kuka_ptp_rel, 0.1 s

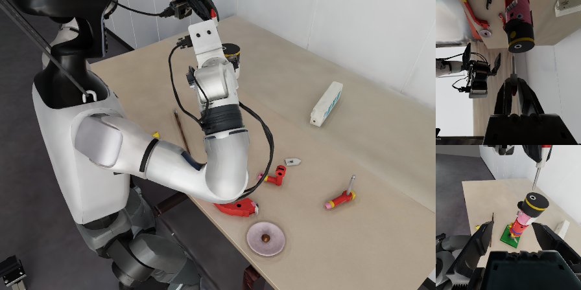R joints -63 -64 4 -32 85 69 14, 263 -22 261, 39 79 -47, 92 -34 18, 69. L joints -121 64 -75 24 112 -39 74, 315 44 338, 17 -83 -54, 99 14 9, 11. Camera -66 -547 624, 40 61 -69, 83 -56 0

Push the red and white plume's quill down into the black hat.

R: GRIP(68.4)
L: PTP_REL {A1 -0.39, A2 -0.05, A3 -0.65, A4 -0.83, A5 0.00, A6 0.20, A7 -1.08}
L: GRIP(0.0)
